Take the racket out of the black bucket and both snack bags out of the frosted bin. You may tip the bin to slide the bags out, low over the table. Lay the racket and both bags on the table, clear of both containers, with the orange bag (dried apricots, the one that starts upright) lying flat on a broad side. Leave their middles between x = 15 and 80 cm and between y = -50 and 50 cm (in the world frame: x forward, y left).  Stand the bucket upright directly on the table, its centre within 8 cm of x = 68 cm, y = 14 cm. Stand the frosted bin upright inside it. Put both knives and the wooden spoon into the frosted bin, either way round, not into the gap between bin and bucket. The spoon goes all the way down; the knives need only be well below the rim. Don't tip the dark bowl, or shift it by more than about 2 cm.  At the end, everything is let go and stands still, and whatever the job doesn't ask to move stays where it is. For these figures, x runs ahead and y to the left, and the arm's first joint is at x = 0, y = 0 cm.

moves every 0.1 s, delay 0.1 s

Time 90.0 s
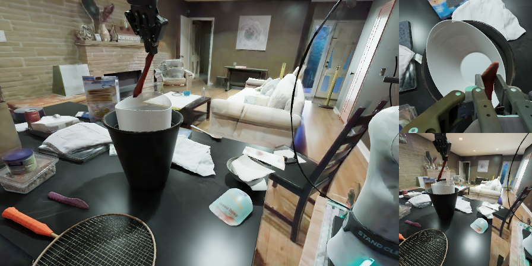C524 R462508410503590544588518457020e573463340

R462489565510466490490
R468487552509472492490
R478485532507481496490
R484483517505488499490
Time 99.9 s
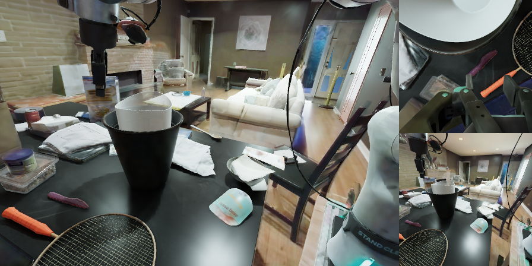C524 R430537380476595517523523405042e563468340

R482561460483536528500
R487566462483534528500
R490572466484532528500
R490576469485531528500
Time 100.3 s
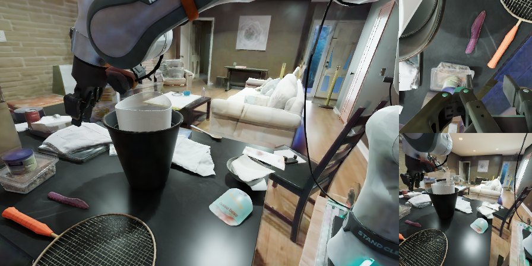C524 R423556368454588514484507401042e562468337

R489581481490526524500
R486586490495520520500
R483587501501514515500
R479587510505509511500
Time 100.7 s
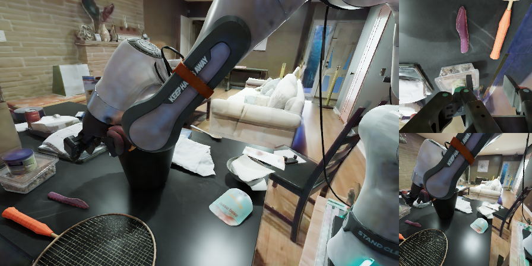C524 R423579364440577520460492409042e554474331

R477585516509505508500
R475583519510503507500
R473571518510502506500
R472561514509501505500
